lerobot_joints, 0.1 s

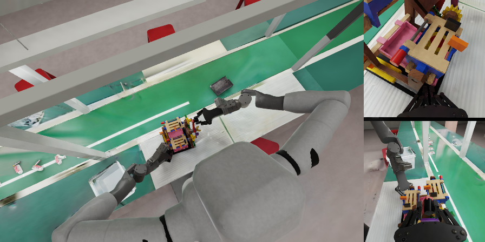R joints 68 72 -109 -108 57 -23 33, 313 -86 223, 14 96 -26, 99 -14 0, 23. L joints -56 66 117 -109 -55 -2 -9, 251 104 22, 18 -73 -66, -90 -39 19, 5. Camera 129 95 1014, 26 -13 -96, -45 -89 0
{"right_j1.pos": 67.8, "right_j2.pos": 72.2, "right_j3.pos": -109.3, "right_j4.pos": -107.7, "right_j5.pos": 56.9, "right_j6.pos": -23.3, "right_j7.pos": 33.0, "right_grip.pos": 32, "left_j1.pos": -56.5, "left_j2.pos": 66.2, "left_j3.pos": 116.6, "left_j4.pos": -109.0, "left_j5.pos": -55.0, "left_j6.pos": -1.8, "left_j7.pos": -8.6, "left_grip.pos": 7}

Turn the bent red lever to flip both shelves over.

{"right_j1.pos": 67.8, "right_j2.pos": 72.8, "right_j3.pos": -109.5, "right_j4.pos": -108.6, "right_j5.pos": 56.5, "right_j6.pos": -23.2, "right_j7.pos": 33.0, "right_grip.pos": 30, "left_j1.pos": -56.5, "left_j2.pos": 66.4, "left_j3.pos": 116.9, "left_j4.pos": -108.9, "left_j5.pos": -55.1, "left_j6.pos": -0.8, "left_j7.pos": -8.6, "left_grip.pos": 8}
